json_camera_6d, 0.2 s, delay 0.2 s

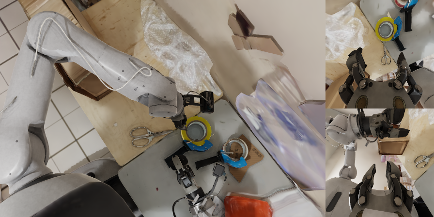R 42 159 905, -46 -86 21, 17 14 97, 29. L 75 23 1001, 31 21 93, 2 97 -23, 91. Camera 1208, 0 -22 -98
{"right": {"position": [0.042, 0.159, 0.905], "rotation": [0.870, -0.486, -0.082, 0.171, 0.143, 0.975], "gripper": 0.029}, "left": {"position": [0.075, 0.023, 1.001], "rotation": [0.951, -0.095, -0.296, 0.024, 0.972, -0.233], "gripper": 0.091}}

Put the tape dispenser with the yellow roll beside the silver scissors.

{"right": {"position": [0.088, 0.191, 0.901], "rotation": [0.889, -0.451, -0.076, 0.163, 0.158, 0.974], "gripper": 0.030}, "left": {"position": [0.093, 0.055, 1.032], "rotation": [0.960, -0.134, -0.244, 0.079, 0.971, -0.225], "gripper": 0.090}}
